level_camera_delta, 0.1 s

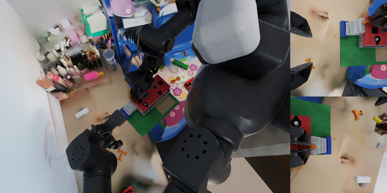R -57 887 315, -37 86 -34, -68 0 74, 7. L -135 850 119, 19 96 19, 67 1 -74, 59. Camera 1000, 0 94 34, 100 0 0

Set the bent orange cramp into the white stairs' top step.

R500503500500500500493 L500500500500500500501
